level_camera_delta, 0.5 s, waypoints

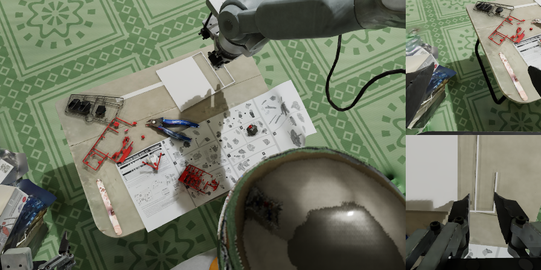R 43 1094 562, -12 98 18, 83 0 55, 25. L -312 984 141, -5 60 80, 100 -3 8, 92. Camera 1160, 0 94 33, 100 0 0

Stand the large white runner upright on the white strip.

R508498509500506500501
